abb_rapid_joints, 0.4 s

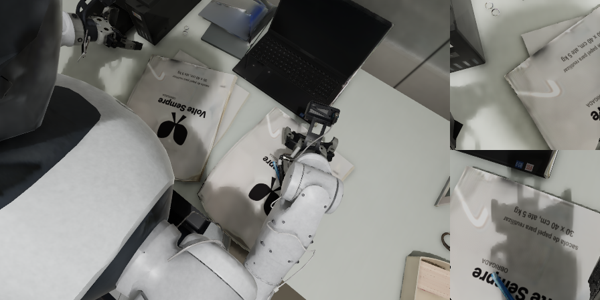R joints -93 -69 96 -128 -63 -8 68, 424 -248 172, 72 23 -66, 31 -95 0, 120. L joints 109 -81 -122 -133 53 -29 -60, 359 346 209, 79 -21 -57, -25 -97 1, 120. Camera 78 -225 843, 25 19 -95, 62 -79 0
T_ROB_R: MoveAbsJ [-92.8,-68.5,95.8,-127.9,-62.9,-7.6,68.0], vmax, fine, tool0;
T_ROB_R: g_MoveTo 120.2;
T_ROB_L: MoveAbsJ [108.9,-80.9,-121.7,-133.3,52.5,-28.6,-60.3], vmax, fine, tool0;
T_ROB_L: g_MoveTo 120.2;

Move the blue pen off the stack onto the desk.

T_ROB_R: MoveAbsJ [-98.7,-54.6,102.7,-126.9,-42.8,-23.4,74.8], vmax, fine, tool0;
